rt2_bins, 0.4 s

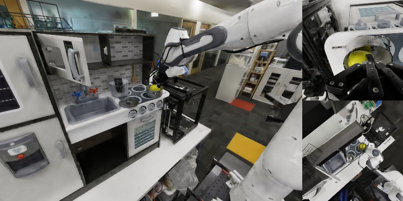R 633 -22 601, 32 -2 -95, 9 100 1, 0. Camera 88 518 910, 66 -58 -48, -64 -77 5

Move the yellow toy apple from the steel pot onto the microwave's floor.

0 143 124 129 138 156 48 103
